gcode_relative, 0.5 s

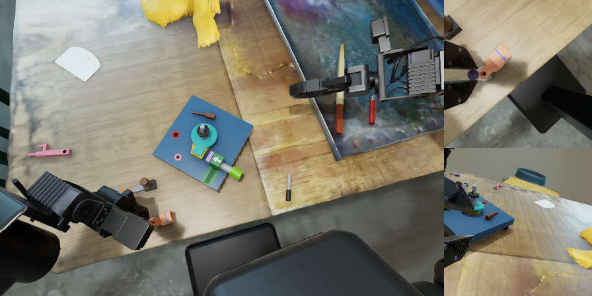R 442 -225 171, 31 82 -48, 18 -55 -82, 35. L 241 229 81, -14 -16 -98, -76 65 1, 15. Camera 170 38 709, 31 -8 -95, -25 -97 0

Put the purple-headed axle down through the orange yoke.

T1 G91 G1 X0.0 Y0.0 Z0.0 A0.0 B0.0 C0.0 S35.3
T2 G91 G1 X0.5 Y-0.4 Z-2.9 A-0.1 B0.2 C0.3 S0.0
